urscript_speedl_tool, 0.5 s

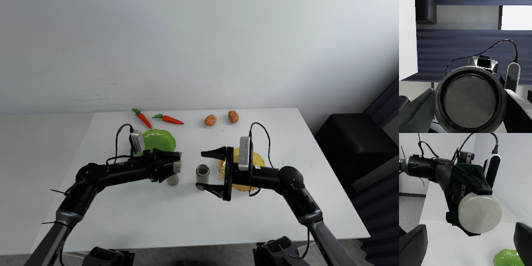R 11 441 237, -99 1 15, 15 -17 97, 81. L -66 451 263, 97 5 24, 5 -100 1, 60. Camera 854, 0 77 64, 100 0 0

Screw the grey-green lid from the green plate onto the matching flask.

speedl(in_tool([-0.003, 0.005, 0.001, -0.01, 0.01, 0.02]), a=5) # right
rq_move(46) # right
speedl(in_tool([-0.002, 0.002, 0.002, -0.01, -0.01, 0.00]), a=5) # left
rq_move(207) # left
